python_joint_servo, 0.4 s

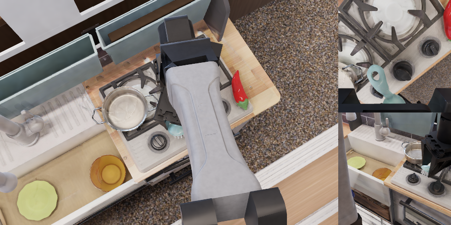R joints -21 100 74 -64 1 24, 260 -82 79, -1 -1 -100, -70 -71 2, 37. Camera 150 -1 767, 21 -12 -97, -50 -87 0
arm.servo_j([-0.358, 1.751, 1.287, -1.111, 0.020, 0.419])
arm.gripper.move(0.037)

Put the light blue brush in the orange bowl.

arm.servo_j([-0.357, 1.719, 1.281, -1.111, 0.017, 0.420])
arm.gripper.move(0.000)
